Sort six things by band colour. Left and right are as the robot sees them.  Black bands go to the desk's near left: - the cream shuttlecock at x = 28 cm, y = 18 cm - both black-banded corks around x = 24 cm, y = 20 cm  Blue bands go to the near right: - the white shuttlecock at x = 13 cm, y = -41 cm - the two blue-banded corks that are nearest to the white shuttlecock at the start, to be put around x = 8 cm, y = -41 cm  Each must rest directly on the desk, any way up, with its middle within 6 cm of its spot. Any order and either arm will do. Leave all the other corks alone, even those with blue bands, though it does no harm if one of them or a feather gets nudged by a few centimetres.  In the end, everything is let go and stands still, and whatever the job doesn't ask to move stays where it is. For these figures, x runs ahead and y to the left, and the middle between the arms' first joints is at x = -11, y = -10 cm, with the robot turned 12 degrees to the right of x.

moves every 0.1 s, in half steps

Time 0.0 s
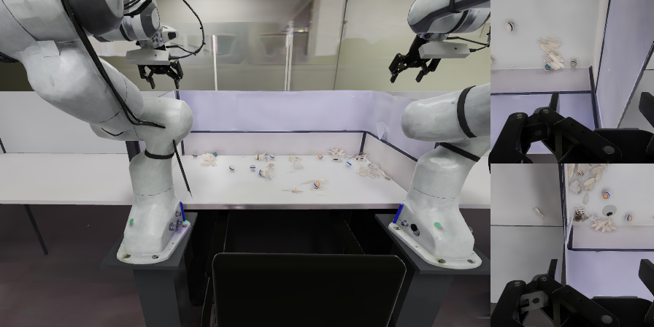C523 R650522486504587550400502503089e631482336 L425528491502589546400500505088e431482342

R472506505498500500466
R444512508496500501466
R418520514492500500467
R403526516491502502483
R400530518491502502500
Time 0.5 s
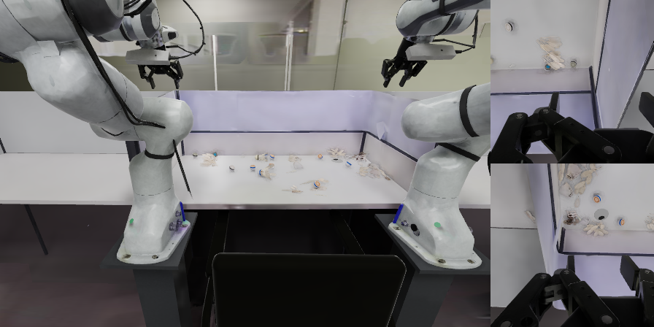C523 R639525487504588547400504502055e632480337 L425528491502589546400500505088e431482342

R402534518491502504500
R406536519491502504500
R409536524493502504500
R411538527493502504500
R410540529493502504500
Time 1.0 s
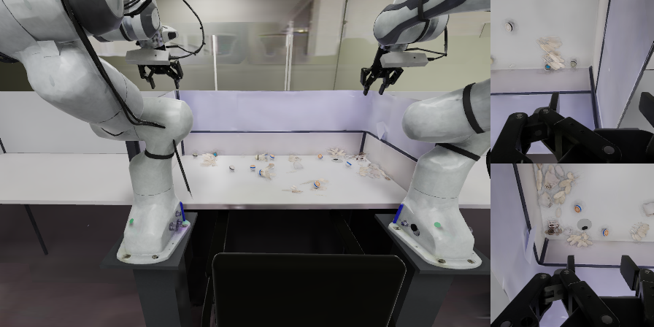C523 R623533489504591541400503501055e632475343 L425528491502589546400500505088e431482342

R410540529493504504500
R408540530493504504500
R408540530493502504500
R407540532493502504500
R407540532493502504500
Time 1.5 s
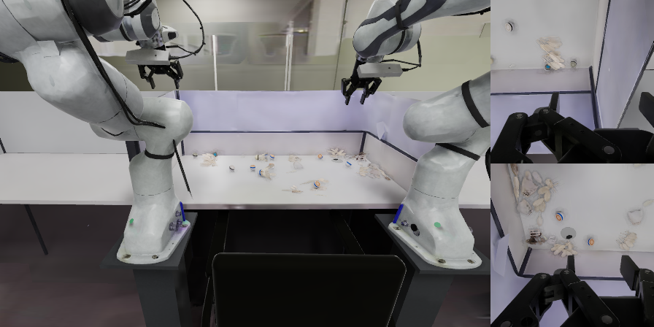C523 R609542492504593537400504501055e631468351 L425528491502589546400500505088e431482342

R407542532491502504500
R407544532491502504500
R407544532490502506500
R407546534490502506500
R407548534490504506500
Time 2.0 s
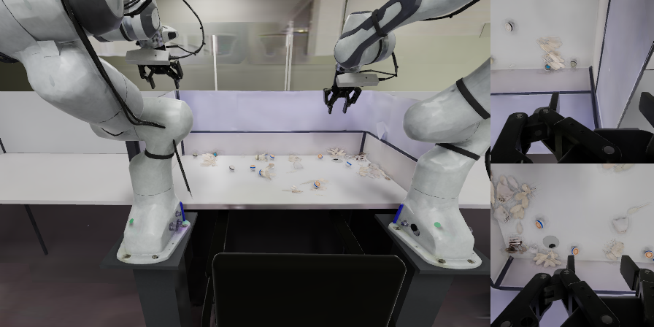C523 R595551495504595531400504501055e628461364 L425528491502589546400500505088e431482342

R407550534492504506500
R407550534492504506500
R411550535493502504500
R416550536491502504500
R420550539491504502500
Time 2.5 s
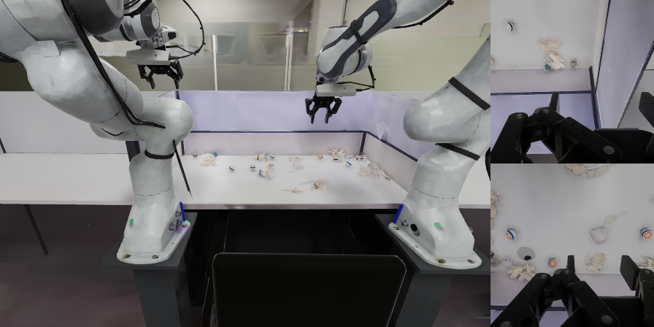C523 R578562497502597526400502500055e625456380 L425528491502589546400500505088e431482342

R423552542492504500500
R421554544494504500500
R418554545494502500500
R417556543493502502500
R417556543493502502500
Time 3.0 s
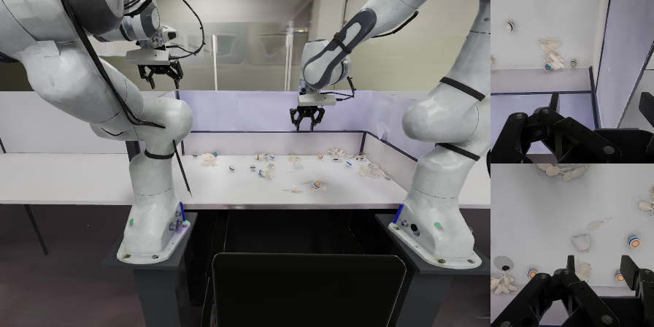C523 R563574501503598520400503500055e621455401 L425528491502589546400500505088e431482342

R417556543493502504500
R415556542493502504500
R415556542493502504500
R413556542491502504500
R410556539491502504500
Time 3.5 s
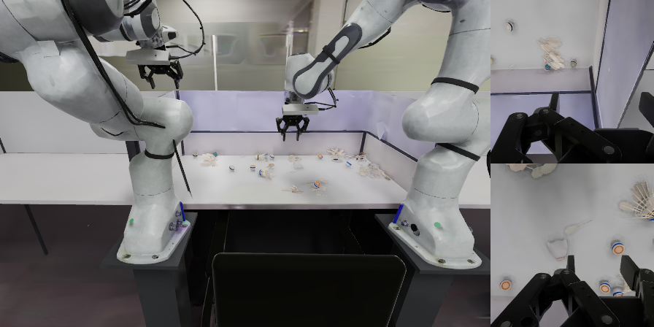C523 R550584505501599515400501500055e620460422 L425528491502589546400500505088e431482342

R408558536491502502500
R411558535492502500500
R415558534490502499500
R417556534490504499500
R418554537492504498500
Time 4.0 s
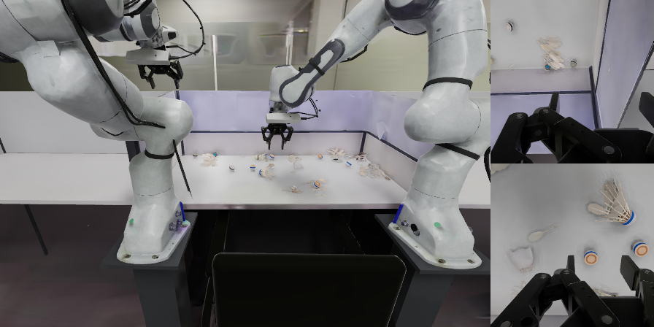C523 R535595509499600508400499499055e615469441 L425528491502589546400500505088e431482342

R418554539492504498500
R416554538493502496500
R440538532
R442534533497502497500
R449528530
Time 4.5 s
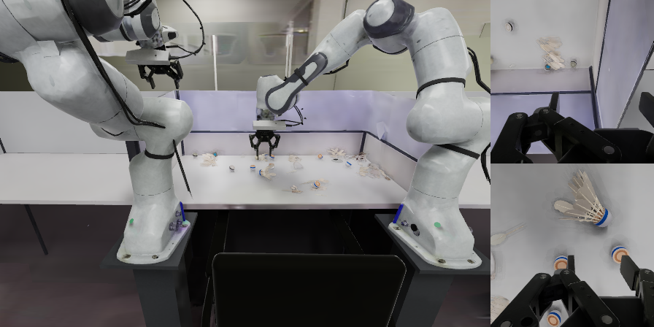C523 R522605512499600503400499499055e608480451 L425528491502589546400500505088e431482342

R451522529499504498500
R465514524
R467512523
R472510522499502496500
R474508522
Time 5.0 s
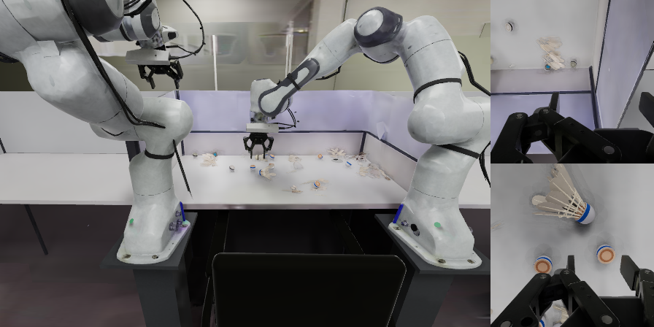C523 R516608514499600500400499499055e604486455 L425528491502589546400500505088e431482342

R474508520
R477508519
R479508517
R481506518501502496500
R481506518
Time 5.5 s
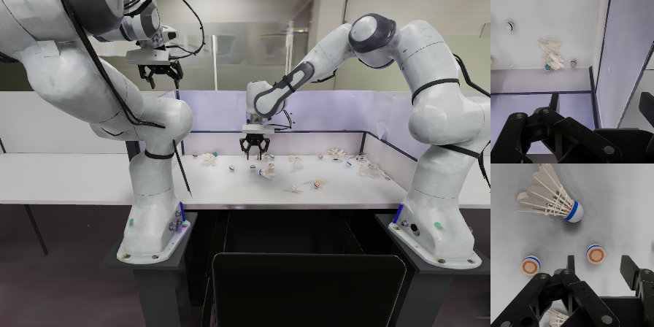C523 R512610515499600499400499499055e602490457 L425528491502589546400500505088e431482342

R487502517
R492500515
R497498514
R499496512
R499496512
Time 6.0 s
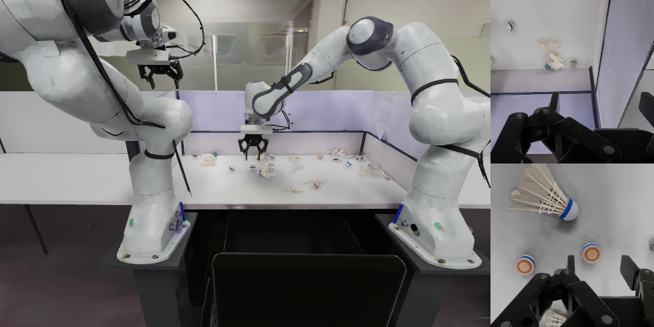C523 R510611515499600499400499500055e600491457 L425528491502589546400500505088e431482342

R499496510
R498496510
R499498506
hold
hold
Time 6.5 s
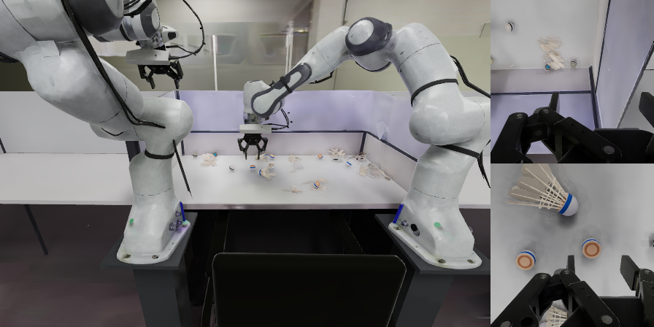C523 R510610517500600500400500500055e600492458 L425528491502589546400500505088e431482342

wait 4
R500506498
R500512498
R500518498
R500522498
R498522500
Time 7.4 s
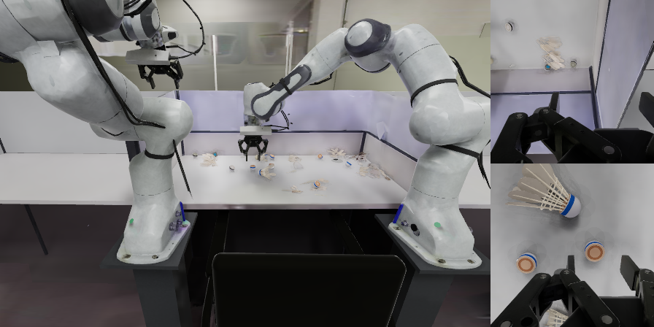C523 R511612516501600500400501500055e600493458 L425528491502589546400500505088e431482342

R496522499
R494522500
R491522502
R491522504
R491522504
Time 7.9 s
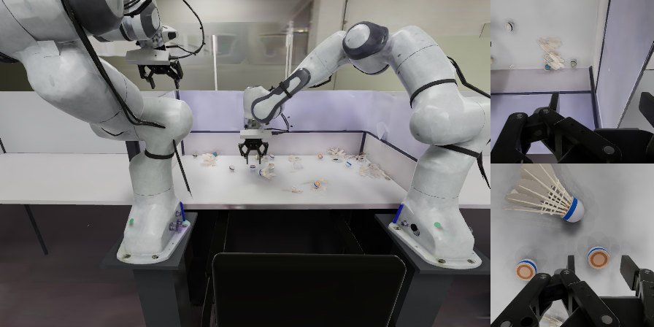C523 R511616516503600499400503500055e599494459 L425528491502589546400500505088e431482342

R491522504
R491522504
R491522504
R491522504
R491518504
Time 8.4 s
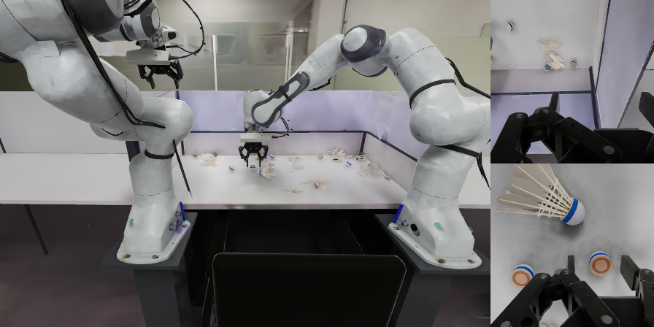C523 R512620516503600499400503500055e598496459 L425528491502589546400500505088e431482342

R491516504
R491516504
R491514504
R490512506
R490508506
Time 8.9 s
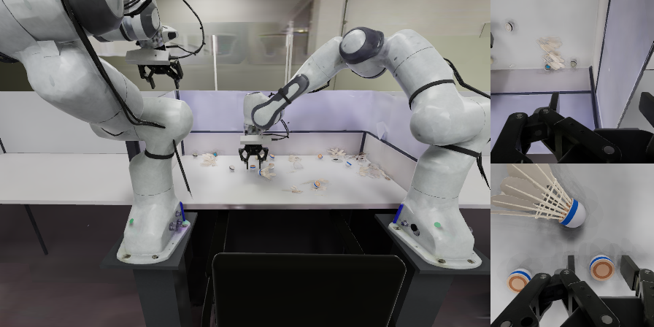C523 R511622515503600499400503500055e597497460 L425528491502589546400500505088e431482342

R490506506
R491504504
R493502504
R495502503
hold
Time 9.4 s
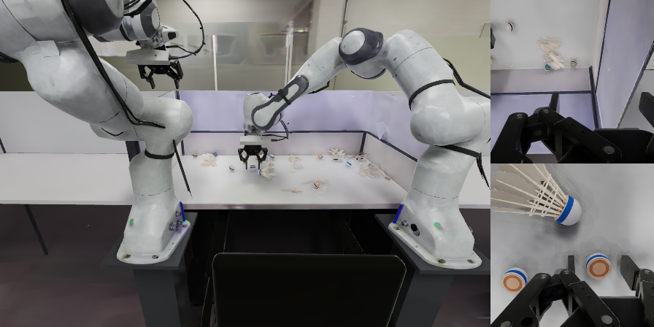C523 R510622516501600500400501500055e597498460 L425528491502589546400500505088e431482342

hold
hold
hold
hold
hold
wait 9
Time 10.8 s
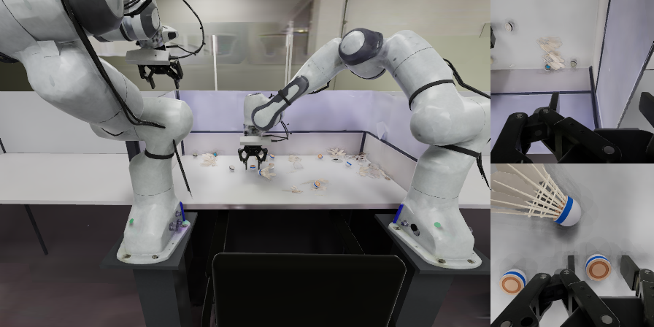C523 R510623516500600500400500500055e597498460 L425528491502589546400500505088e431482342

R502496500500500500460
R502496500500500500460
R502496500500500500460
R502496500500500500463
R502496500500500500474
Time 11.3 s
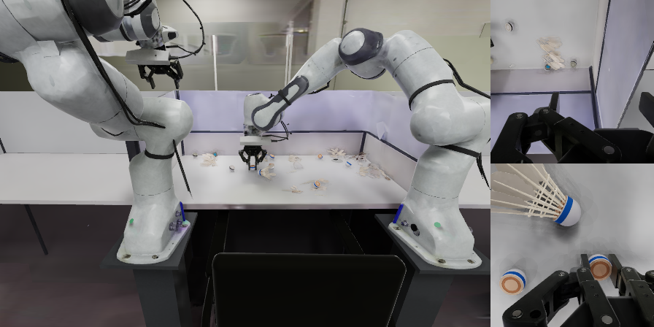C523 R510623516500600500400500500026e597498460 L425528491502589546400500505088e431482342

R502496500500500500474
R502496500500500500474
hold
hold
hold
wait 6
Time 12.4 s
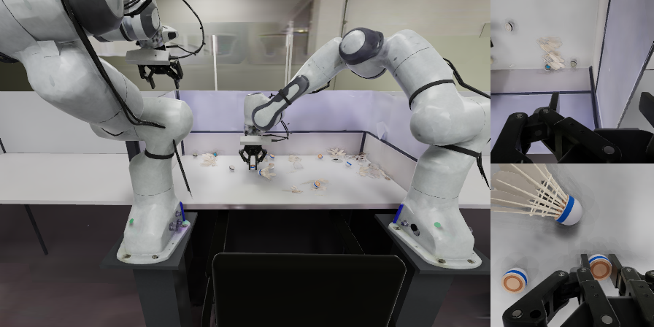C523 R511623516500600500400500500026e597497460 L425528491502589546400500505088e431482342

hold
R499470498 L523506508499508504460
R499440498 L544512515498514508460
R499432498 L551514517500518508460
R517428484496498499490 L567522528499522512475
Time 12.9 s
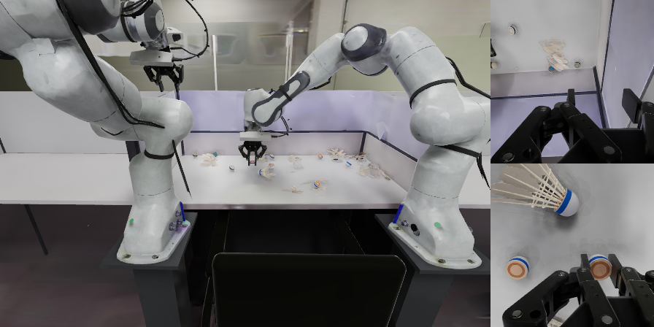C523 R510618518500600502400500500026e598495459 L429529492502589545400498509056e430482343

R533434467492498498490 L576528532499526512489
R549446455490496499490 L581536537498530514500
R559452449490494499490 L585542540498532516500
R566458445490492499490 L582548542498532516500
R566462445492490500490 L580552543498532516500
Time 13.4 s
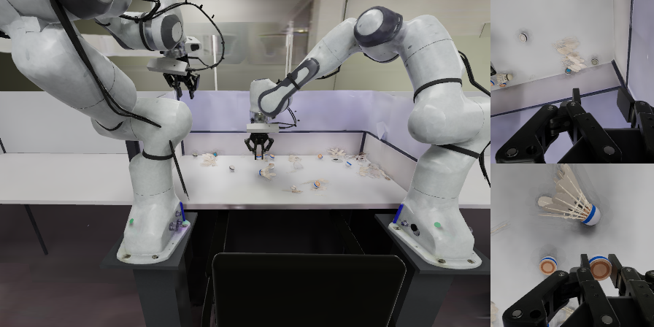C523 R519607512502600501400502499026e605484454 L444536498503589545404490526046e426474351

R564466444494490500490 L576554542498534516500
R560468445495490503490 L573556544497534518500
R558472445495492503490 L572556543497534518500
R557472447495492505490 L569556545497534518500
R557474447495492505490 L569556547497534518500
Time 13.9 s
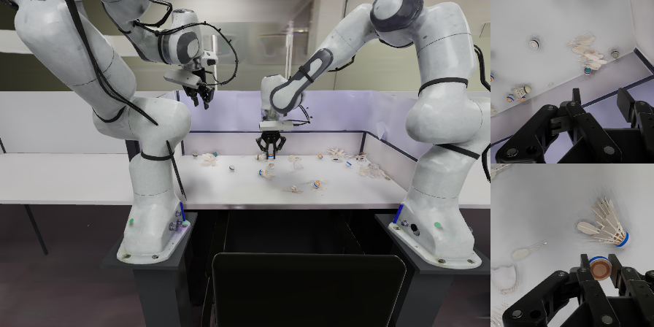C523 R532604503504600498400503495026e612474447 L457547504504590543412482545046e426465364

R559474449495492505490 L568556548497532518500
R558474451497492505490 L567556552497532518500
R556474452497492505490 L567558552497534518500
R555476454497490505490 L569558555497534518500
R555476454497490503490 L569560555498534516500
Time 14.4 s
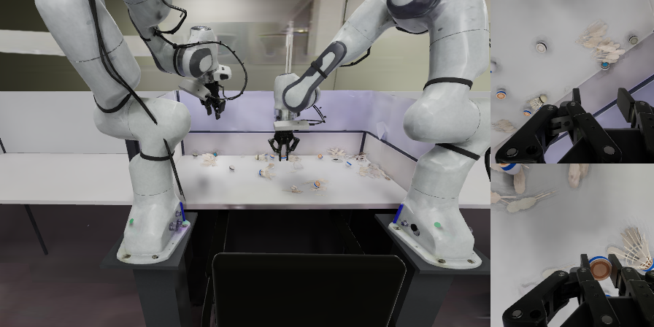C523 R543602495504600496400504492026e617467439 L467557510503591541423476559046e430458380

R553476456499490504490 L569562555498534516500
R550476457499492506490 L567562554498534516500
R550478457500492506490 L567564554498534516500
R552478460500492506490 L567564554498534516500
R553478462501490504490 L566564556498534514500
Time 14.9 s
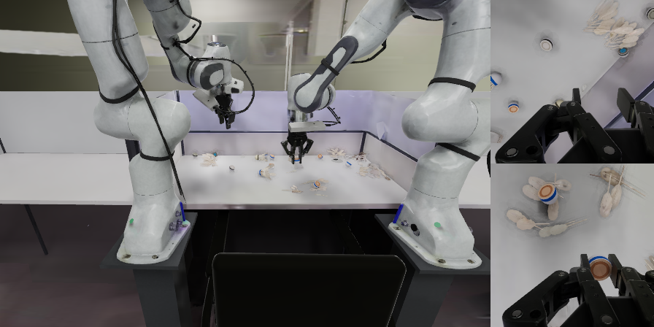C523 R557602485504600493401504488026e620461427 L480570518503592539440471574046e437454401

R551478463501490504490 L564564558500534515500
R548480465503490505490 L561564559500534515500
R548480465503490505490 L559566561500534515500
R548482467503490505490 L559566561499532512500
R548484467503490505490 L561566561499532512500
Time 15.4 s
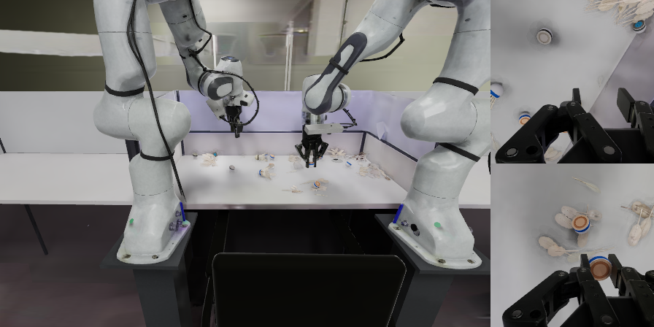C523 R570603476505599490401504485026e620457415 L490582526503593537460467585046e442457421

R545486470505490505490 L561566559499532512500
R545486470505490503490 L563566560501532513500
R546488473505490503490 L565566560501532511500
R546490475505490505490 L568566559499532510500
R543494476505488505490 L572566558499532510500
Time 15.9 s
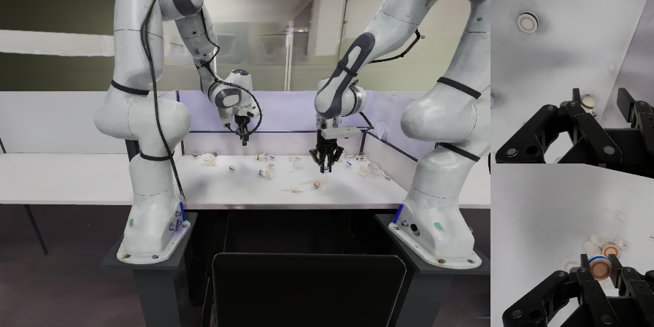C523 R583605467506599489402504482026e620456404 L500595534503594535479466592046e447463438

R539496475505488505490 L572564558499534512500
R516492486505490505490 L555546545502526509500
R509492488504490507490 L549540542501524511500
R504494493504490507490 L541534540501522511500
R504496493504490507490 L540528539501522511500
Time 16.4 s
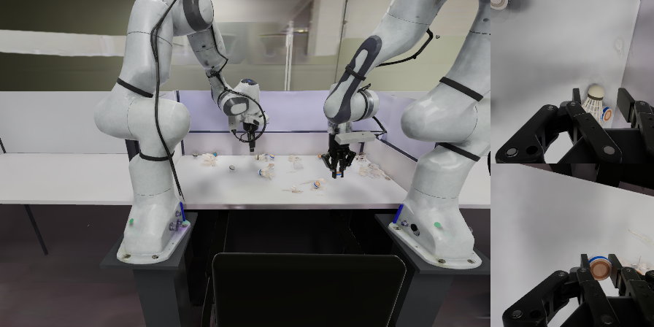C523 R593608461507599489402505479026e620455398 L510604540505594534494466594046e452471450

R494492500504490507490 L529520530502516509500
R489492503504492507490 L526516527502514509500
R486492507504492507490 L525514523502514509500
R483494508504492507490 L523512522502514509500
R483494508504492507490 L522510520502512509500
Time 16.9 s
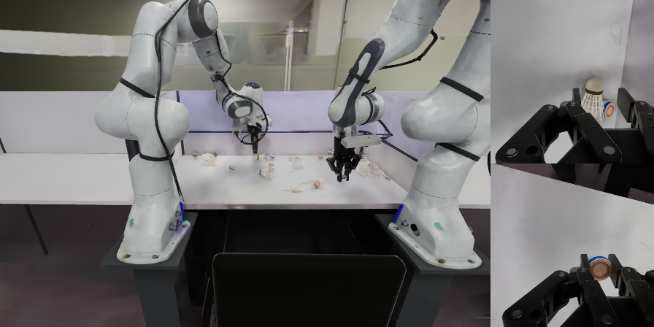C523 R597610459508599489403505478026e620455397 L514607544505594534502466594046e454475454

R481494510504492507490 L520510520502510509500
R479494509502492507490 L518508517500510508500
R479494509502492509490 L518508517500510508500
R479494511502492509490 L518508517500510506500
R476492514502492509490 L515506514500508506500
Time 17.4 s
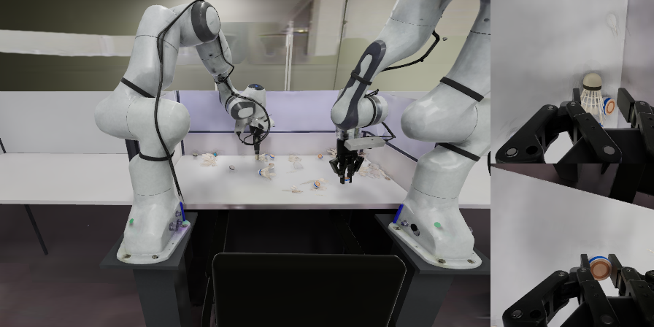C523 R599611457508599489403505477026e621455398 L517609546504594533506466594046e456477456

R471490515504492507490 L510504511501506504500
R469490517504494507490 L506500508501504504500
R467488516504494507490 L502498507501504504500
R467488516502494507490 L503496505501504504500
R467488516502494509490 L503496505501504504500
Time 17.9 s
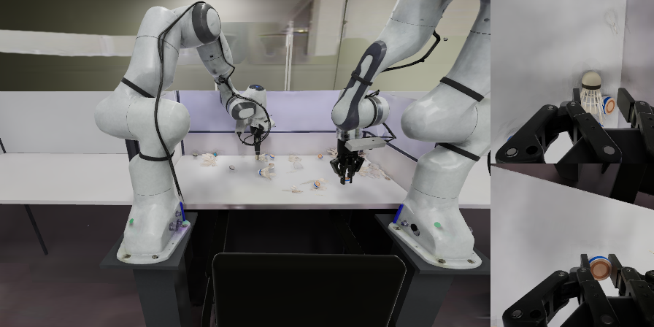C523 R599611457507599490403505476026e621455397 L518610546504594533508466594046e456478457

R469488517502494507490 L503496505
R475490516500496506490 L501498504
R484492513
R492496506
hold
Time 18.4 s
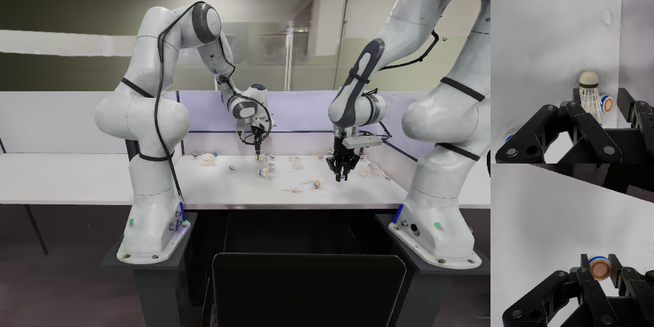C523 R595610460504600492403502474026e621455397 L518609547503594534510466594046e456478457

R501502496
R501502494
R501502494
R499502496
hold
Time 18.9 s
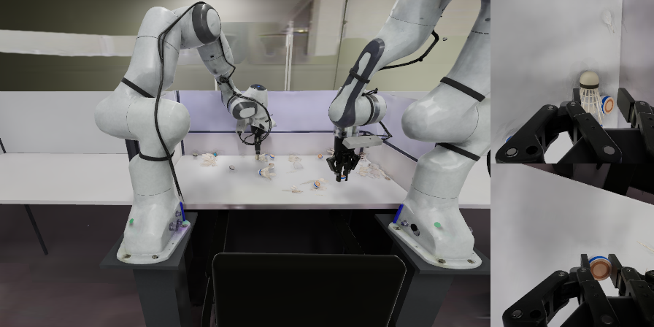C523 R595610459504599491403502474026e621455397 L518610547503594534510466594046e456479457

hold
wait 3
R500508500 L502506500
R500512500 L501510502
R500518500 L501516504500498500500
R500522500 L500520506
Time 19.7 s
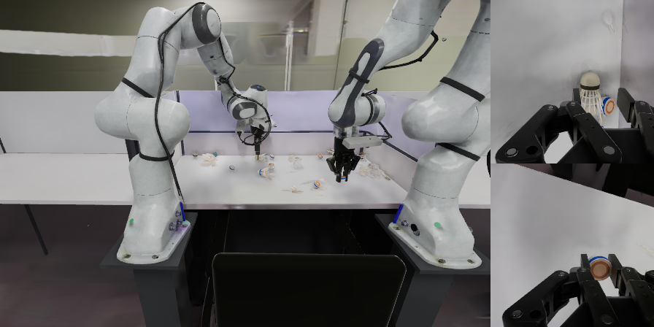C523 R595610459504599490403502474026e621455398 L518610547503594533510467594046e456479458

R499526504 L502524509
R500528506 L501524511502494499500
R502528509 L501524513502494499500
R502528509 L501524513502492499500
R502528509 L503522511502492499500
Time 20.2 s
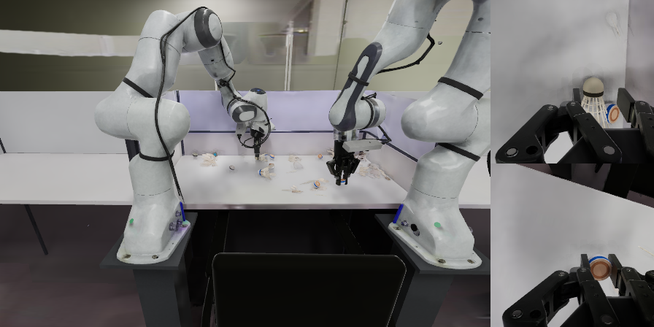C523 R595613458504599489404501474026e621455403 L517614548502594533510467594046e457481460

R500528508 L505522512502492499500
R498526508 L508522510503494497500
R497526505 L508522510503494497500
R495526505 L508520510503494497500
R495524505 L508520510504494499500
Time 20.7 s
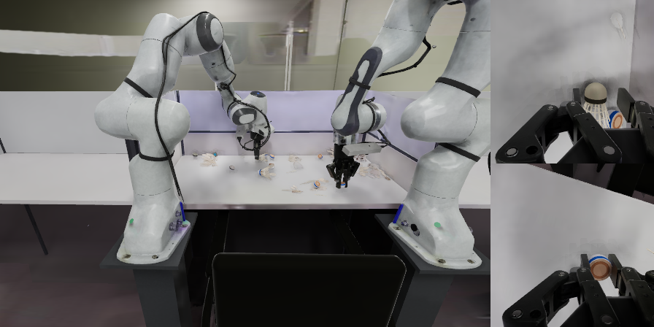C523 R596617459505599489404501473026e622456410 L517618549502595532508468594046e458484462

R493524504 L508518510504494499500
R493522504 L510514511505494497500
R493520504 L510512509503496497500
R493514504 L508508508503496497500
R495510505 L505506505
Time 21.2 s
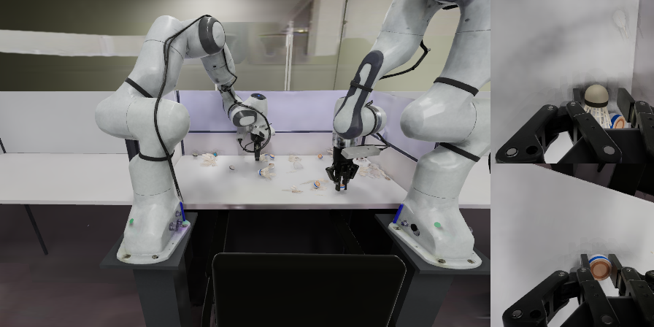C523 R596620459505599488404502474026e622457415 L517620550502595532508468594046e459486463

R495508505 L505504505
R496506507 L505502503
R497506505 L505502503
R497506503 L505502503
R498506500 L503502503
